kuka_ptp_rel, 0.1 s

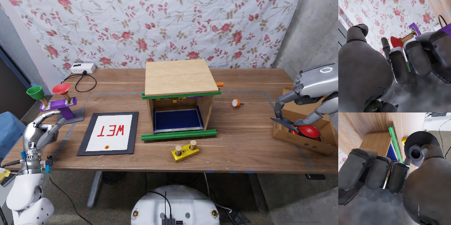R joints -88 -74 40 -102 18 68 61, 313 -288 282, -5 12 -99, -66 -75 -6, 28, tips -58 -145 229, -57 -184 231, -20 -142 134, -1 -145 130, 17 -145 120. L joints 66 17 -21 -52 -31 -61 -30, 437 445 158, 64 -77 2, 77 64 3, 33, tips -77 146 216, -78 191 217, -35 150 115, -16 152 116, 7 157 113. Camera 42 28 609, 68 1 -74, 0 -100 -1

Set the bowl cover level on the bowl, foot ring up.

R: PTP_REL {A1 0.67, A2 0.31, A3 0.02, A4 0.91, A5 -1.63, A6 1.17, A7 0.06}
R: GRIP(0.0)
L: PTP_REL {A1 -0.62, A2 0.15, A3 -0.46, A4 1.06, A5 1.59, A6 0.03, A7 1.88}
L: GRIP(32.8)
